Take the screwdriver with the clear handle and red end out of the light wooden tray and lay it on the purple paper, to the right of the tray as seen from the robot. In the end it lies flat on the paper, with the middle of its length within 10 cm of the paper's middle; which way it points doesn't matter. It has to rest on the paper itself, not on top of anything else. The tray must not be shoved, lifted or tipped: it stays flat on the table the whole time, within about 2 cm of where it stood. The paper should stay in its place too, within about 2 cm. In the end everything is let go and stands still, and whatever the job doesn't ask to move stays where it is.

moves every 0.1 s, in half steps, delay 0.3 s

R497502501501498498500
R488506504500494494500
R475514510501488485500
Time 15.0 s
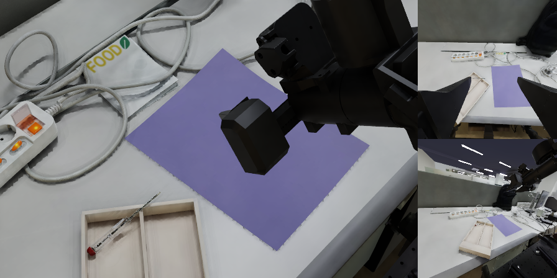C554 R515626355441562552567503574084

R461522514503480480500
R450532516505474474500
R439544517505468468500
R431554516504462465500
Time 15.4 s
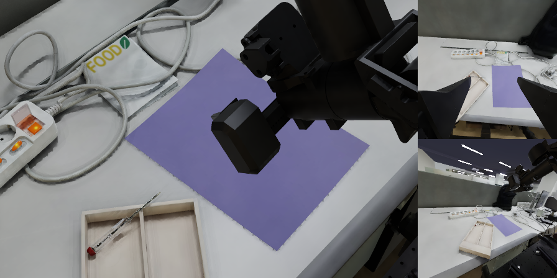C554 R511628356442566548563498578084

R426564517502458463500
R423576515503454461500
R420586510503450461500
R421596506502448463500
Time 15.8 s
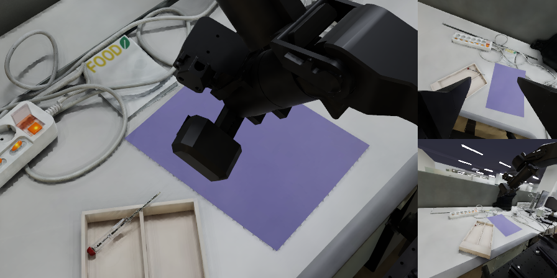C554 R499638360448577537541485590084

R426606499500446464500
R432612495499446466500
R440614490499446468500
R446612483497446471500
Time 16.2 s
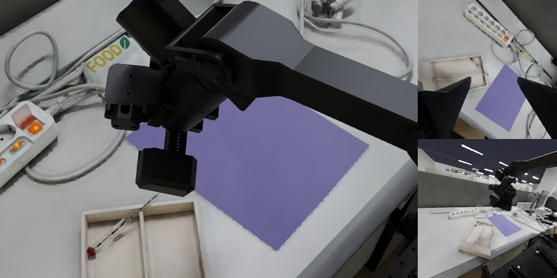C554 R484656361460589521503478598084

R456608480496452475500
R465600479495456477500
R473588480496462482500
R483572483496468486500
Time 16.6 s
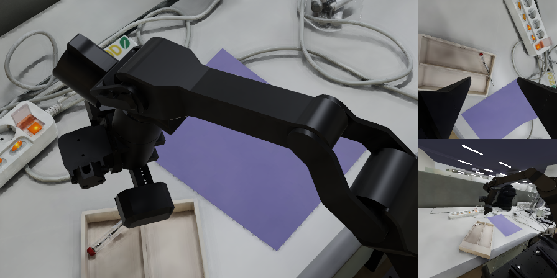C554 R473679359475597506462485591084

R488552487497478490500
R492530493498486495500
R495512496
hold
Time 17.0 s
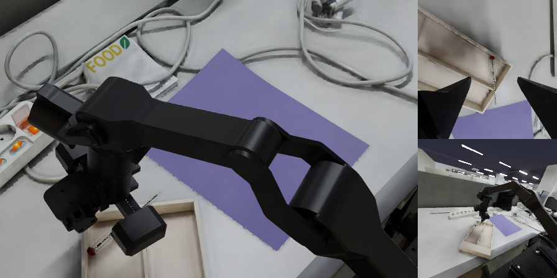C554 R468696355486599497440494579084

hold
hold
hold
hold
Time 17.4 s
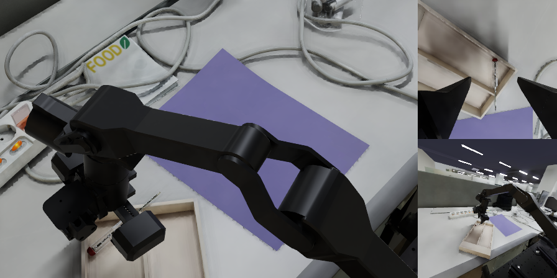C554 R467699354488599496436495577084

hold
R500510506500500500460
R499522510501498498460
R499522510500498500460
R497522508500498500480
R495524509
R495522507
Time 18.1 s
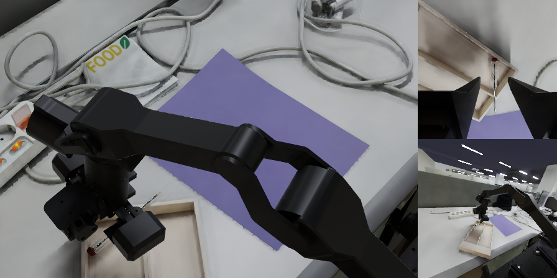C554 R467701355488599496436496577039

R496522505
R495524502
R497522501
R497522501
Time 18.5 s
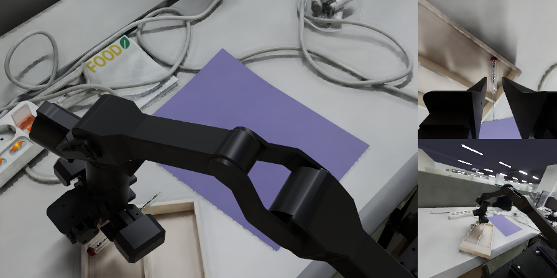C554 R467706356488599496436496576027

R497522501
R497514501502500501473
R498504499500500500473
R500500500500500500484
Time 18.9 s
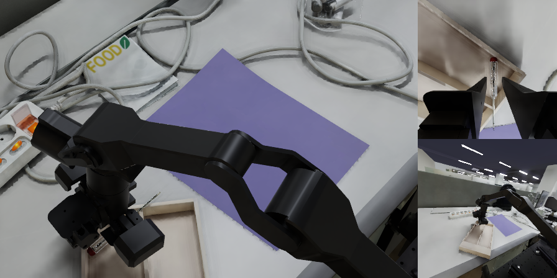C554 R466710356488599496435495576027

R498498499500500500490
R500498500500500500490
R499496502502500501490
R506474502
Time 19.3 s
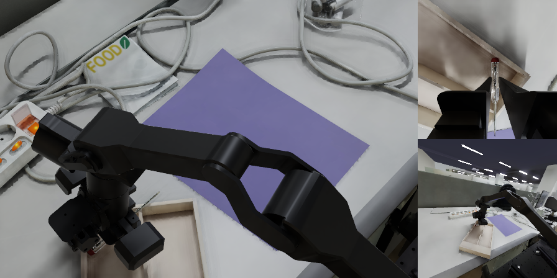C554 R466712356488599496435496576011

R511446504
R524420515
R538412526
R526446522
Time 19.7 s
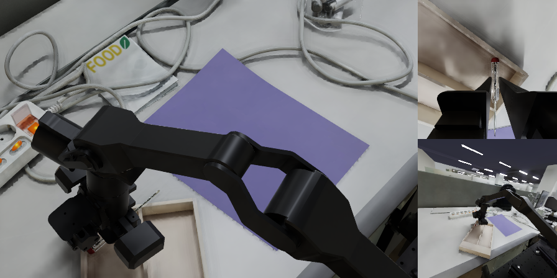C554 R467709356488599496435495576011

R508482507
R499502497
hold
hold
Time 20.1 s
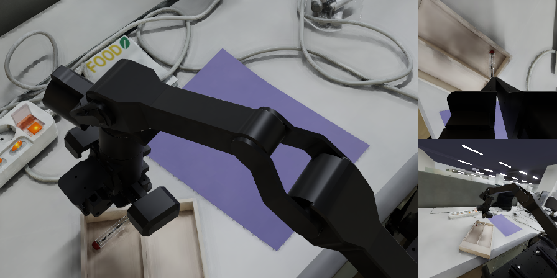C554 R472695361488599497435495576000

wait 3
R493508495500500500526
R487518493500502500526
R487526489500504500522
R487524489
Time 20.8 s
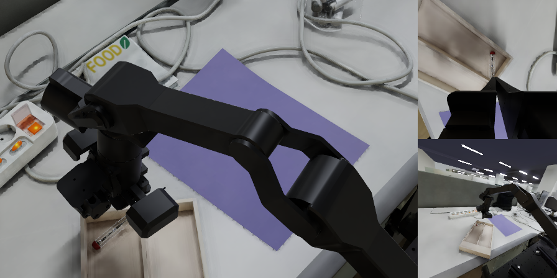C554 R471696360488599496435495576002

R490524492
R491522495
R491520497499502502500
R493520495
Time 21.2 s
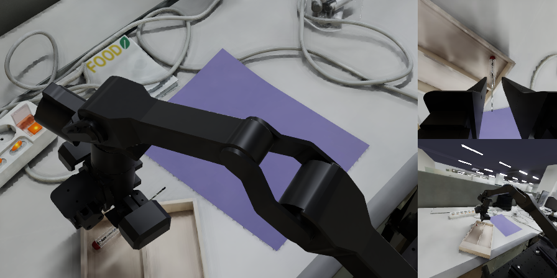C554 R469700358488599497436495577027

R493516495
R497512497
R499512497
R498514499
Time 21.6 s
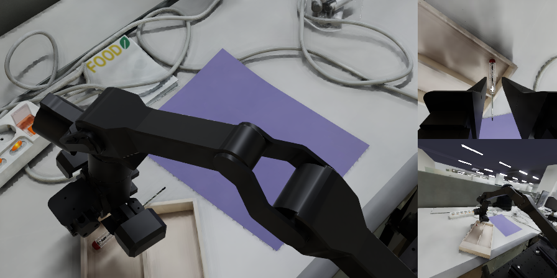C554 R467704358487599497437494578027

R499514497
R498512499
R499512497
R498510499
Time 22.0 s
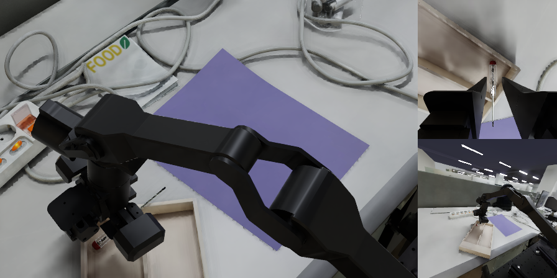C554 R467706357487599497437494578027

R498510499
R499506497
R500506500
R500510500
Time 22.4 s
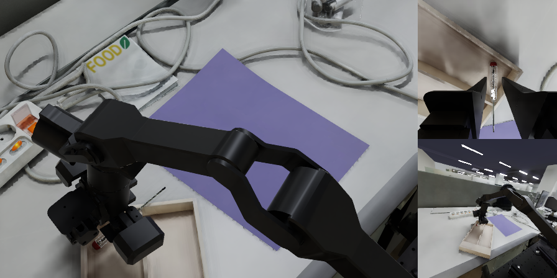C554 R466708357487599497437495578027

R500512500
R501512498
R498508499
R498510499
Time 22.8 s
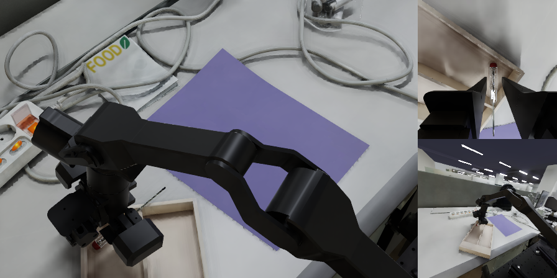C554 R466710357487599497437494578027

R498508499
R500506500
hold
hold
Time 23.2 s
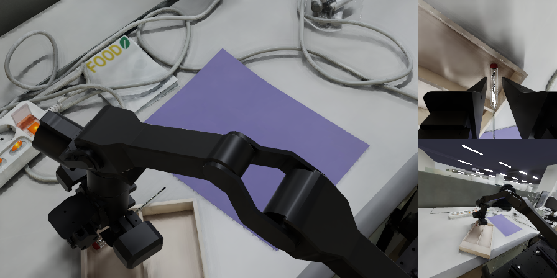C554 R466712357487599497437494578027

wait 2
R501504498
R501508498
R501506498
R501502498500500500474
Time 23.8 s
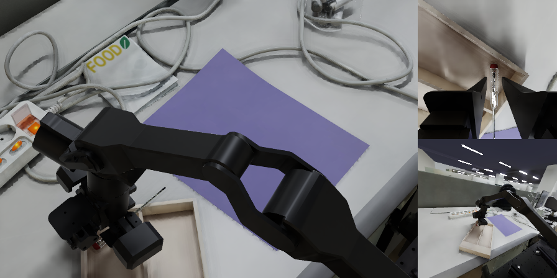C554 R466712357487599496437495578027

R502502501498500499474
R500498500500500500487
R500498500500500500489
R500500500501500498489
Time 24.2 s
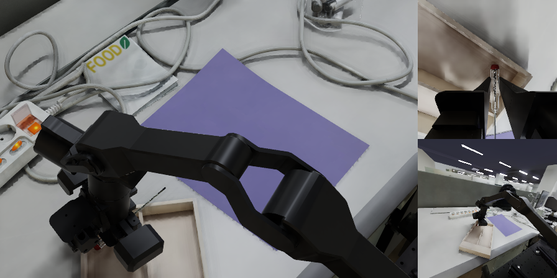C554 R466713357487599496437495578013

R498498499500500500489
hold
hold
hold
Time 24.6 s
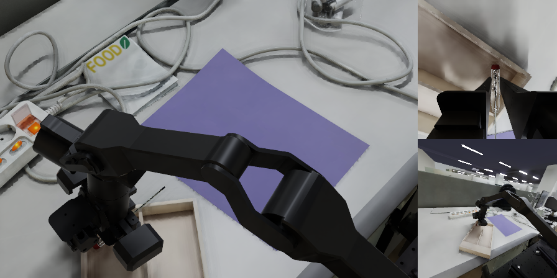C554 R466713357487599496437495578011

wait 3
R504468501
R510440501
R523416514
R539410527
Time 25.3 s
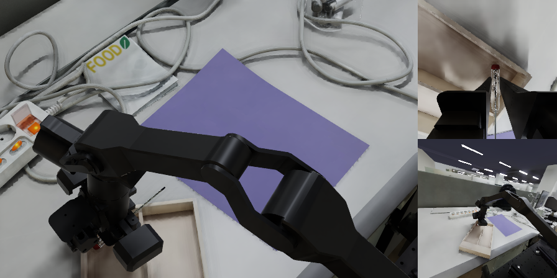C554 R466713357487599496437495578011

R527446520
R509480505
R499504496
hold
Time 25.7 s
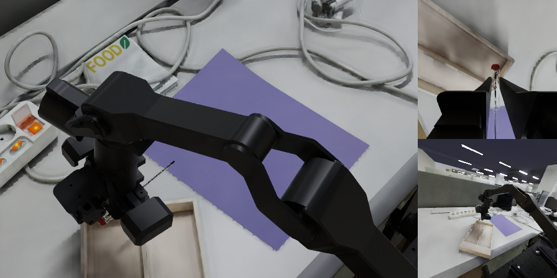C554 R471697360487599496438495578011

hold
hold
R508506513497504501490
R529516550494514504490
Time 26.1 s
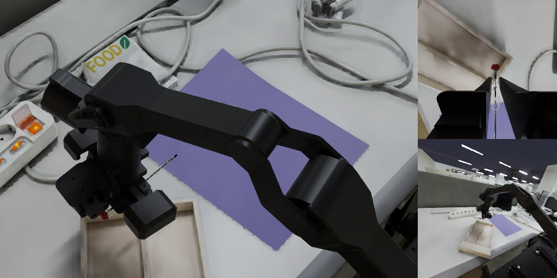C554 R471696360487599496437495578011

R560528600488528509490
R591538634485540512490
R617544645484546516490
R631544641485546518490
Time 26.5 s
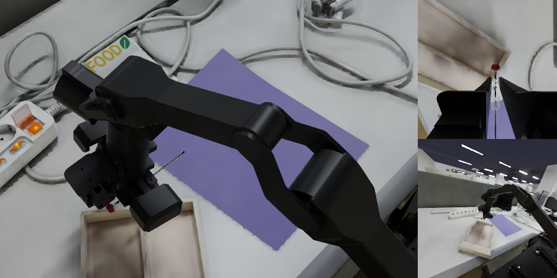C554 R475698367485599494443496582011

R629540622487542519490
R612530592492534516490
R571518552496520511490
R528508518498508506490
